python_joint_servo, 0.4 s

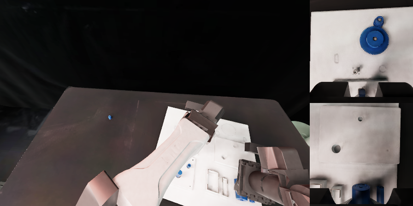R joints 3 80 45 -36 6 15, 253 -243 32, 34 -8 -94, -22 -98 1, 29. L joints -41 135 117 -49 -11 -22, 400 -74 36, 41 -11 -90, -29 -96 -1, 9. Camera 192 55 550, 63 0 -78, 4 -100 2
right.servo_j([0.060, 1.396, 0.794, -0.623, 0.102, 0.257])
right.gripper.move(0.029)
left.servo_j([-0.710, 2.348, 2.040, -0.863, -0.185, -0.379])
left.gripper.move(0.009)

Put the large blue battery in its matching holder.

right.gripper.move(0.000)
left.servo_j([-0.712, 2.328, 1.981, -0.805, -0.190, -0.379])
left.gripper.move(0.000)
